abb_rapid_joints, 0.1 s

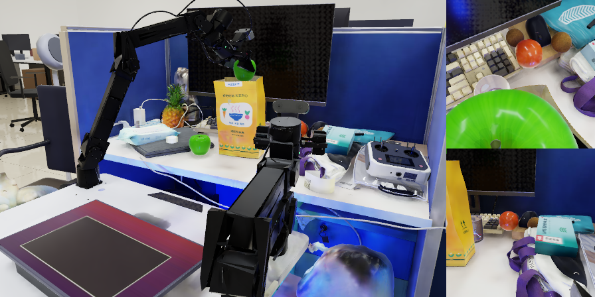R joints 13 3 2 7 -4 1, 234 -229 185, 95 29 11, 29 -96 -1, 88. L joints -27 116 131 -52 -1 0, 505 72 307, 72 -33 -61, -41 -91 1, 77. Camera -593 -567 412, 80 53 -30, 55 -83 0
T_ROB_R: MoveAbsJ [13.2,2.5,2.4,6.7,-3.6,0.6], vmax, fine, tool0;
T_ROB_R: g_MoveTo 87.8;
T_ROB_L: MoveAbsJ [-26.5,115.5,131.1,-52.5,-1.2,0.1], vmax, fine, tool0;
T_ROB_L: g_MoveTo 77.0;

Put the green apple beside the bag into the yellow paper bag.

T_ROB_L: g_MoveTo 36.5;
